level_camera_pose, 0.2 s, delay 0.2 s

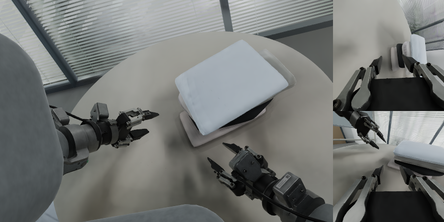R -70 657 411, -57 28 77, 78 -13 62, 48. L -230 653 524, 53 65 55, 66 -72 21, 56. Camera 733, -22 74 63, 96 28 0
R482664353443528577578487562048 L442663381553565555566428521056

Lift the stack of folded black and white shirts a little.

R480665353443528577578487562040 L446664381554565553564427523050
